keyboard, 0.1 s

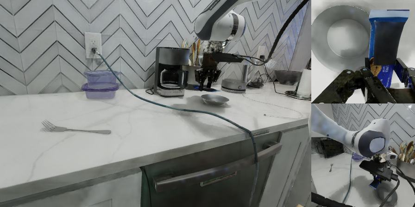R 245 177 804, -3 100 9, -90 1 -43, 43. Camera 251, 2 31 95, 100 -6 0

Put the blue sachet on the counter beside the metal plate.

> a12 f13 s5 x40
